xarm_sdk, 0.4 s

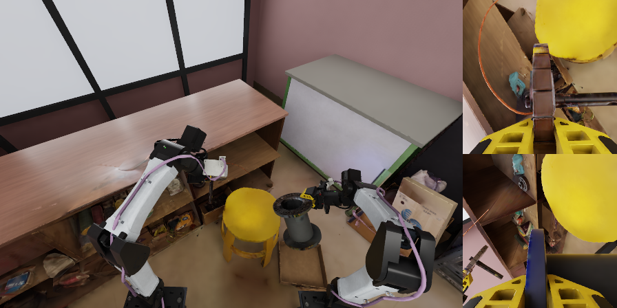R 334 -246 232, 31 79 -53, -49 -35 -80, 13. L 353 133 356, 37 -30 -88, -92 1 -39, 12. Camera -79 33 940, 67 2 -74, 3 -100 0
right.set_servo_cartesian([334.3, -246.2, 232.0, -123.7, 16.3, -31.8])
right.set_gripper_position(117)
left.set_servo_cartesian([353.2, 133.1, 356.0, -155.9, -16.1, -97.5])
left.set_gripper_position(108)

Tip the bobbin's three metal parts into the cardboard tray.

right.set_servo_cartesian([319.0, -290.7, 196.8, -132.5, 20.9, -31.7])
right.set_gripper_position(0)
left.set_gripper_position(0)
